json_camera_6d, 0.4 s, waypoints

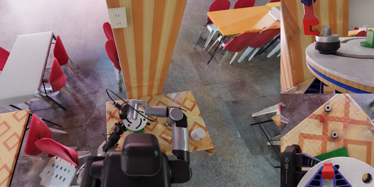R -143 166 1061, -41 20 89, 50 -77 40, 15. L -125 225 1146, 50 -84 22, 86 45 -25, 16. Camera 1314, -2 -48 -88
{"right": {"position": [-0.143, 0.166, 1.061], "rotation": [-0.767, -0.604, -0.214, 0.495, -0.771, 0.401], "gripper": 0.015}, "left": {"position": [-0.125, 0.225, 1.146], "rotation": [-0.110, -0.317, -0.942, 0.857, 0.450, -0.251], "gripper": 0.016}}

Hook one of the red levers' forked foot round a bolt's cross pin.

{"right": {"position": [-0.137, 0.168, 1.060], "rotation": [-0.768, -0.604, -0.212, 0.497, -0.771, 0.399], "gripper": 0.000}, "left": {"position": [-0.125, 0.225, 1.146], "rotation": [-0.110, -0.315, -0.943, 0.858, 0.449, -0.250], "gripper": 0.000}}
